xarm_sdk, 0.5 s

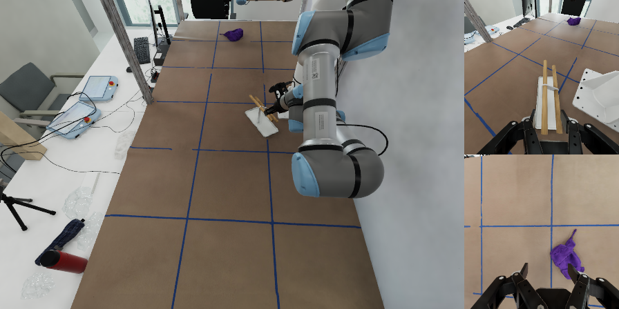R 491 -782 203, 1 8 -100, -2 -100 -8, 87. L 200 248 169, 29 -49 -82, -86 -51 0, 56. Camera 361 1117 1010, 4 -57 -82, -100 -4 -2
right.set_servo_cartesian([491.3, -782.3, 202.7, -175.4, -0.3, -1.0])
right.set_gripper_position(844)
left.set_servo_cartesian([199.9, 248.4, 169.3, 179.7, -34.7, -59.0])
left.set_gripper_position(545)

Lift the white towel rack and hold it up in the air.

left.set_servo_cartesian([202.5, 241.2, 164.9, 179.6, -35.0, -59.2])
left.set_gripper_position(549)
